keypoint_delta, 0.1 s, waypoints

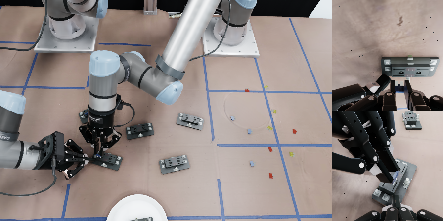R -205 778 252, 72 68 16, 22 0 -98, 0. L -172 744 272, -13 87 -48, 96 0 -27, 16. Camera 798, 5 86 50, 100 -6 0

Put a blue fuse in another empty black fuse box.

R500500501499501503501500494 L502504501484500504515500496
